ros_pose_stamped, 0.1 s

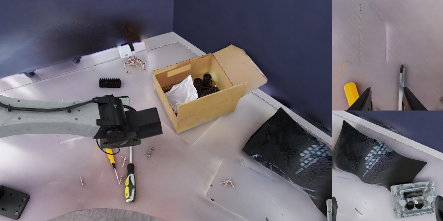R 270 -447 299, 45 -1 -89, -2 -100 1, 98. L 255 111 56, 33 19 -93, 42 -91 -4, 31. Camera -24 -103 811, 46 14 -88, 29 -96 0
right_pose: {position: {x: 0.2702, y: -0.4465, z: 0.2988}, orientation: {x: 0.972, y: -0.008, z: 0.234, w: 0.005}}
right_gripper: {position: 0.0982}
left_pose: {position: {x: 0.2551, y: 0.1112, z: 0.0561}, orientation: {x: -0.960, y: -0.206, z: -0.183, w: 0.058}}
left_gripper: {position: 0.0306}

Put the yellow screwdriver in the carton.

right_pose: {position: {x: 0.2702, y: -0.4463, z: 0.2988}, orientation: {x: 0.972, y: -0.008, z: 0.234, w: 0.005}}
left_pose: {position: {x: 0.2347, y: 0.1274, z: 0.0653}, orientation: {x: -0.948, y: -0.269, z: -0.163, w: 0.057}}
left_gripper: {position: 0.0296}
